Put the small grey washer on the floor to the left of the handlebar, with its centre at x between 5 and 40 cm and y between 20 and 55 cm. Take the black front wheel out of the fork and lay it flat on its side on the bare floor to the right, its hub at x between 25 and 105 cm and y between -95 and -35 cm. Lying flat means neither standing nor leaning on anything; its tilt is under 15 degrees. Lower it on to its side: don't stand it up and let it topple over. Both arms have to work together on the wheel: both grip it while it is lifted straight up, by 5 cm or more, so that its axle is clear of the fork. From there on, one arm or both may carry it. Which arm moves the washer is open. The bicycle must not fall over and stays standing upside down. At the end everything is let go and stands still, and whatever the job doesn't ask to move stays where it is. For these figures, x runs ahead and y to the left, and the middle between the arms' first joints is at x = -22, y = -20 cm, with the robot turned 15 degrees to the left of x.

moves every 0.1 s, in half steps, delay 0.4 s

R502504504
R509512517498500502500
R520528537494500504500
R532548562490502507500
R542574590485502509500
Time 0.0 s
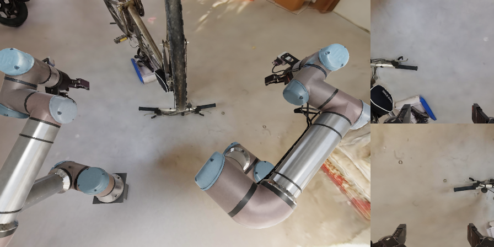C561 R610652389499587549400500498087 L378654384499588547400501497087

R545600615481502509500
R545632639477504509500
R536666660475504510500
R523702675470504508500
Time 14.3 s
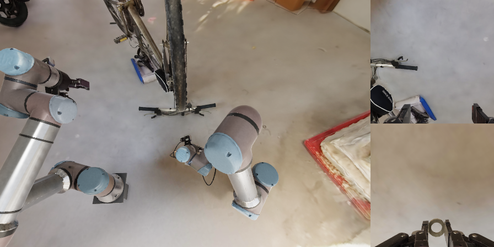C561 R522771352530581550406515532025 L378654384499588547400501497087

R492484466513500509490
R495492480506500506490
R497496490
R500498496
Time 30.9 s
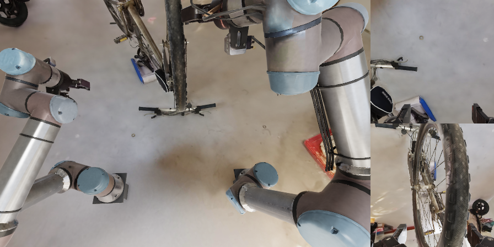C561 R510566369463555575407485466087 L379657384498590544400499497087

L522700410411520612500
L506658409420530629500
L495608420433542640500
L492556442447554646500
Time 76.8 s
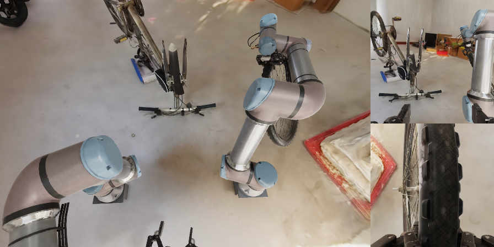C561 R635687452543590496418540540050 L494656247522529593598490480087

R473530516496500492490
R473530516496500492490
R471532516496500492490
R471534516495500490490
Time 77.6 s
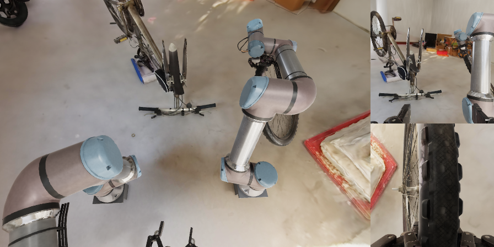C561 R628695456548587493421547538050 L494656247522529593598490480087

R475532514496500492490
R475532514496500492490
R473534516496500492490
R473536516495500490490
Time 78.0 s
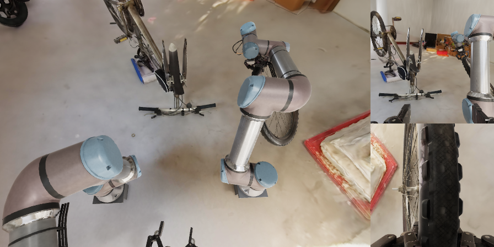C561 R624699458551585492422550538050 L494656247522529593598490480087

R471538516495500490490
R471538516495500490490
R471538516495500490490
R475532514496500492490
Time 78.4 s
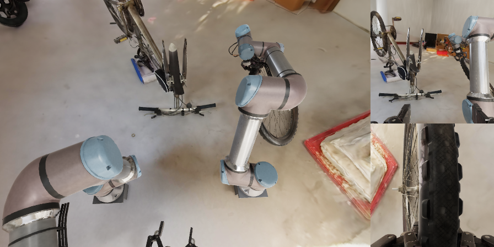C561 R621703460554584490424553537050 L494656247522529593598490480087

R475534514496500492490
R477534513496500492490
R475536514495500490490
R475538514495500490490
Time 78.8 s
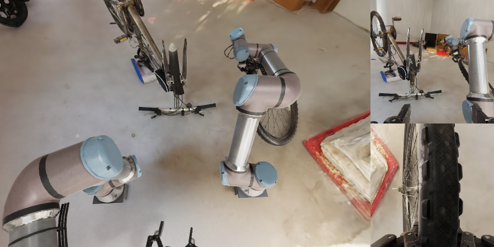C561 R618707462557582488426557536050 L494656247522529593598490480087

R475538514495500490490
R475538514495500490490
R475538514495500490490
R477536511496500492490
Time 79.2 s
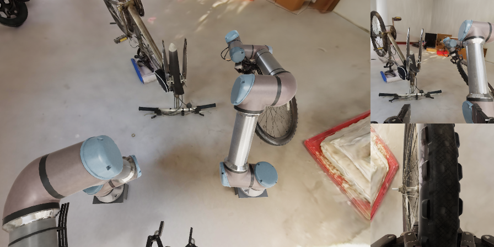C561 R615711463559580487428560535050 L494656247522529593598490480087

R479536511496500492490
R479536511496500492490
R479538511495500490490
R477540511495500490490
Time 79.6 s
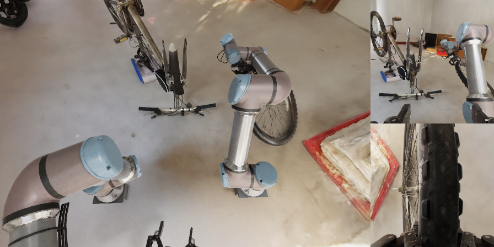C561 R612716465562577485430563534050 L494656247522529593598490480087

R477542511495500490490
R477542511495500490490
R477542511493500490490
R481538511496500492490
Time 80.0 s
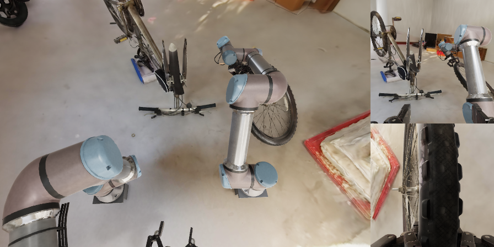C561 R609720466564575484432565533050 L494656247522529593598490480087

R481538509496500492490
R481540509496498492490
R481542509495498490490
R481544509495500490490
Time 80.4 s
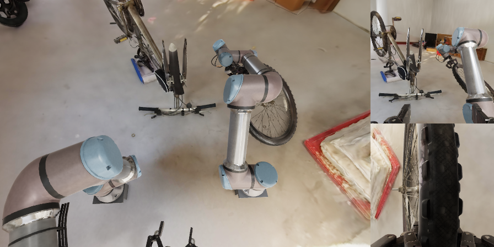C561 R607725468567572482434568531050 L494656247522529593598490480087

R481544511495500490490
R481544511495500490490
R481544511493500490490
R483540509496500492490
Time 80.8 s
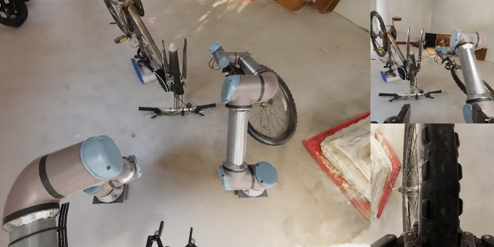C561 R604730469569570481436571530050 L494656247522529593598490480087

R485540509496500492490
R484542507495500490490
R484544507495500490490
R484546507495500490490
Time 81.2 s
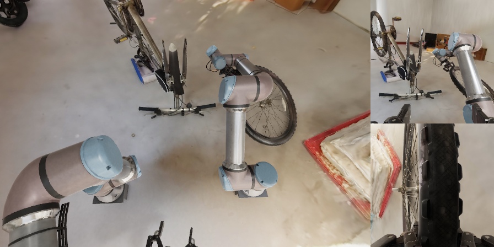C561 R602735471571567480439574529050 L494656247522529593598490480087

R484546507493498490490
R485546509493498490490
R485546509493498490490
R486542507495500490490
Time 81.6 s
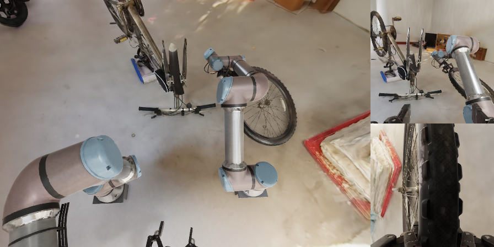C561 R600740472573565479441576527050 L494656247522529593598490480087

R488542507495500490490
R488542507495500490490
R488544507495500490490
R488544507495500490490
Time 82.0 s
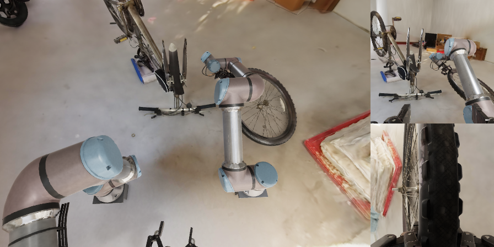C561 R598746473575562477443578525050 L494656247522529593598490480087

R488546507495500490490
R488546505493500490490
R488548505493498490490
R490544505496498492490
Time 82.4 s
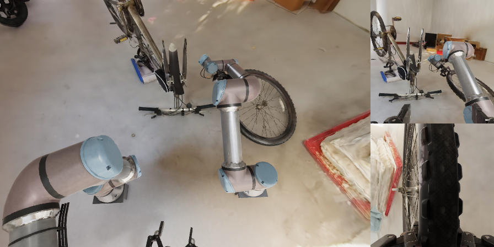C561 R596751474577559476446581524050 L494656247522529593598490480087

R490542505496498492490
R492540504496500492490
R494538504496500492490
R494538502496500492490
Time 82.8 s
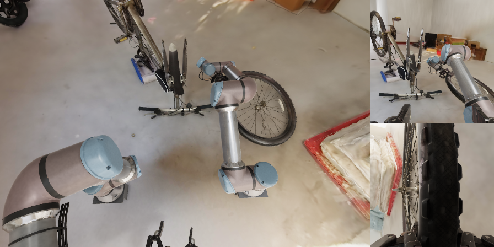C561 R595756475579556475449583523050 L494656247522529593598490480087

R494534502496500492490
R496532500496500492490
R496530500496500494490
R496526500496498494490
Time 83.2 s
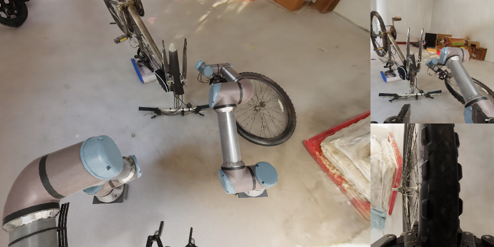C561 R594760475581553474451585521050 L494656247522529593598490480087

R498524502498498494490
R498522502
R498520502
R498518500498500496490
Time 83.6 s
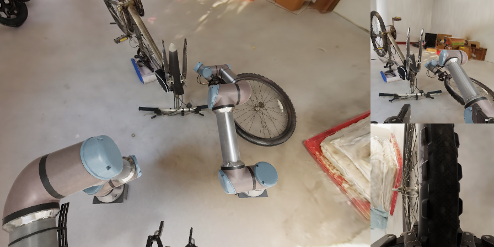C561 R593764476582551473453586520050 L494656247522529593598490480087

R498516500
R498514500
R498514500498500496490
R498512500
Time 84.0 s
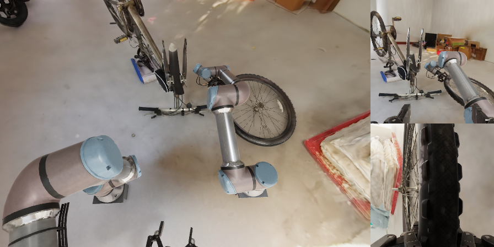C561 R592766476583550474454587520050 L494656247522529593598490480087

R500512500
R500510500
R500508500
R500508500
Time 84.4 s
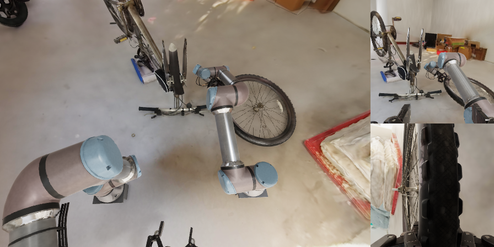C561 R592768476583549473455587519050 L494656247522529593598490480087

R500510500498498496490
R500510500
R500510500
R500510500
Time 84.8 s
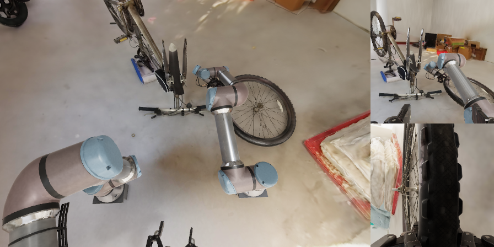C561 R592769476583548473455587519050 L494656247522529593598490480087

R500508500
R500508500
R500508500
R500506498
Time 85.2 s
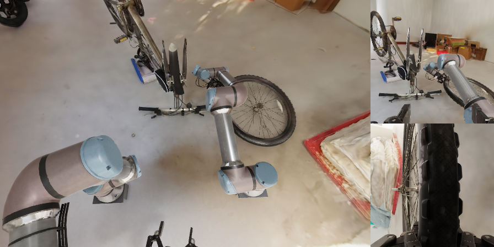C561 R592770476584548473456588519050 L494656247522529593598490480087

R500504498
hold
hold
hold
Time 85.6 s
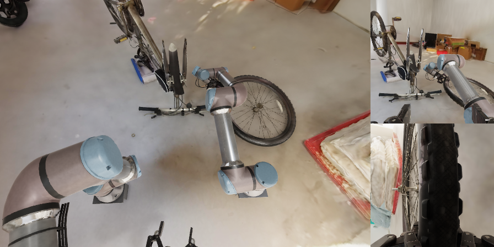C561 R592771476584547473456588518050 L494656247522529593598490480087

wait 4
R502500500498500498538
R502500500498500498538
R500500500500502500538
R500498502500502500538
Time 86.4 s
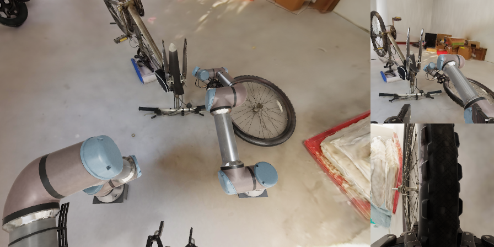C561 R591771476584547473457588518050 L494656247522529593598490480087

R500498502500502500536
R498498504502500500520
R500500502500500502505
hold
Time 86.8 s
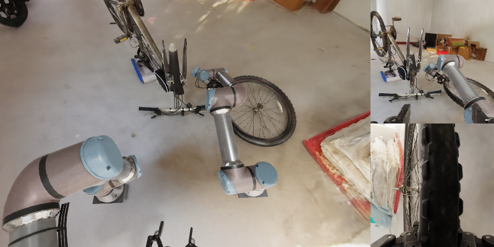C561 R592771476585546473457589517067 L494656247522529593598490480087

hold
hold
hold
hold
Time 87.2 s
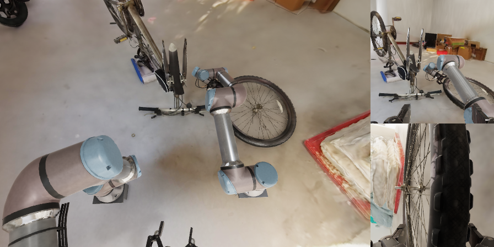C561 R592771476585546473458589517087 L494656247522529593598490480087

hold
hold
R488494503
R478488505502500502500
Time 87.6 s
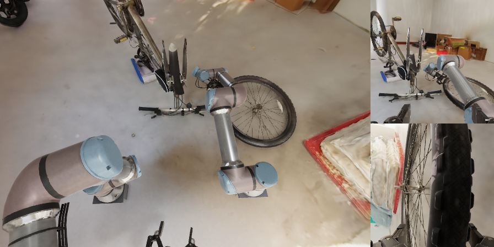C561 R592771476584546473457589517087 L494656247522529593598490480087

R469482510502500504500
R463480512
R461480512502500506500
R459480513502500506500
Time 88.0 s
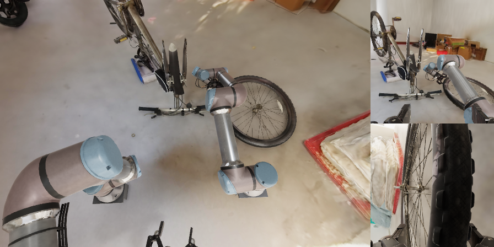C561 R591771476584547472456588517087 L494656247522529593598490480087

R457484511502500506500
R461486510500500506500
R466478508503500510500
R474472506503500512500
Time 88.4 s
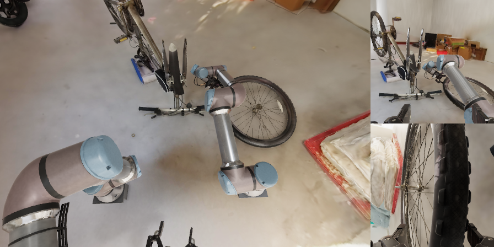C561 R587767478583549473455587519087 L494656247522529593598490480087

R480466505503500514500
R484456505505500516500
R486456505505500518500
R488456503505500518500
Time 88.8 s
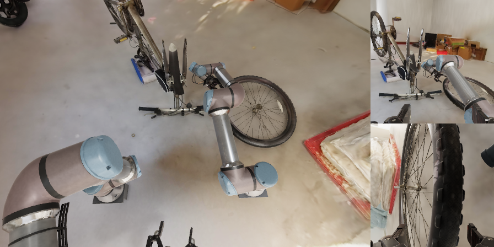C561 R583765479581552473452585519087 L494656247522529593598490480087

R490454503505500518500
R492462502505500514500
R494462502505500514500
R496462502505500514500
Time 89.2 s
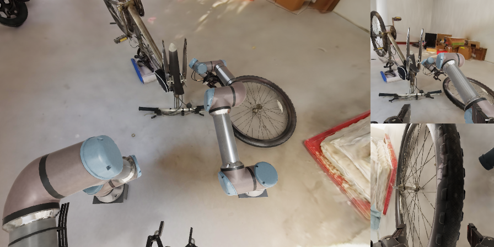C561 R581760480577558474446581521087 L494656247522529593598490480087

R498458500505500514500
R498456500505500516500
R500454500505500516500
R500454500505500516500
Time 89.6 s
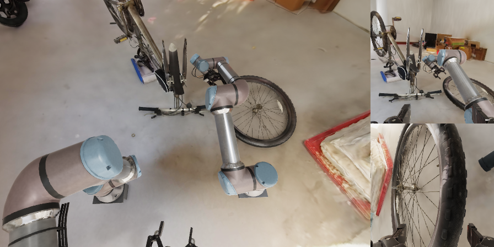C561 R580755480573564476441577523087 L494656247522529593598490480087

R500454500505500516500
R500458500505498516500
R500470500505498512500
R500482500502500508500
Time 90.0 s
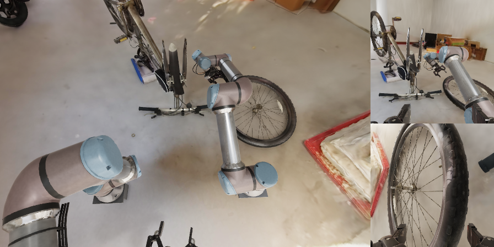C561 R579749480569569477436572525087 L494656247522529593598490480087

R500490500
hold
hold
hold
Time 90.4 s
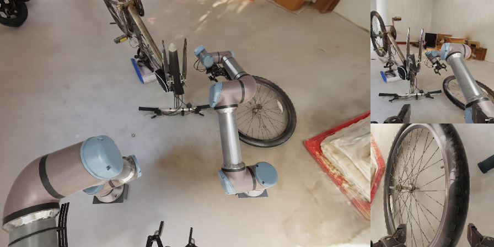C561 R579745480564573479431568526087 L494656247522529593598490480087

hold
hold
hold
hold
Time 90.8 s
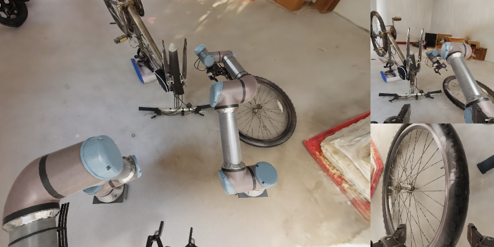C561 R579744480564574479431567526087 L494656247522529593598490480087

hold
hold
hold
hold
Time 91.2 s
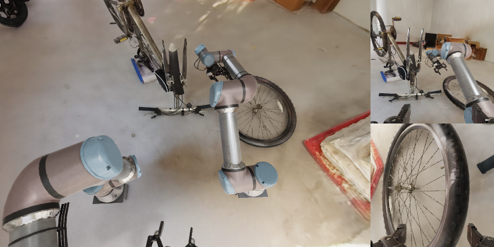C561 R579744480564574479431567526087 L494656247522529593598490480087

hold
hold
hold
hold
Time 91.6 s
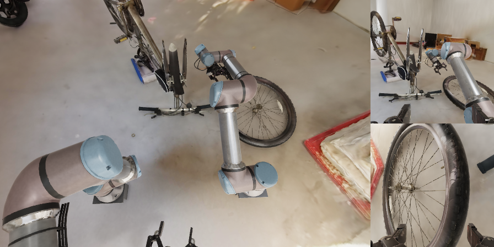C561 R579744481564574479431567527087 L494656247522529593598490480087

hold
hold
hold
hold
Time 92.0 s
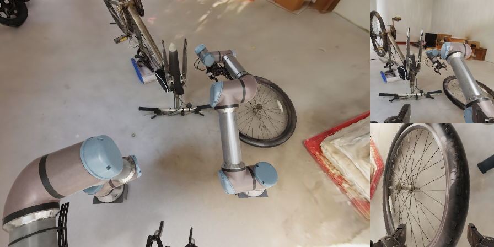C561 R579744481564574479431567527087 L494656247522529593598490480087

done
